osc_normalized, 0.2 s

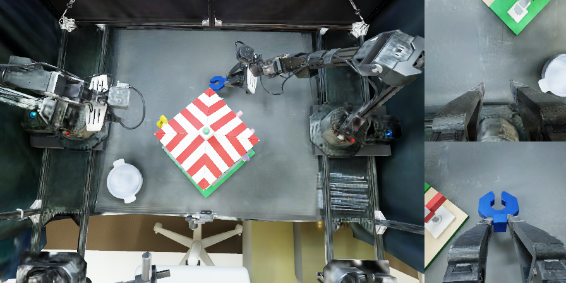R 161 -61 82, -3 84 -54, 97 -11 -22, 16. L -9 258 216, -1 -34 -94, -100 0 1, 31. Camera -218 -22 935, 18 1 -98, 3 -100 0

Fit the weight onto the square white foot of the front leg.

[-0.100, -0.020, -0.025, 0.128, -0.072, 0.320, 1.00, 0.000, 0.000, 0.000, 0.000, 0.000, 0.000, -0.06]
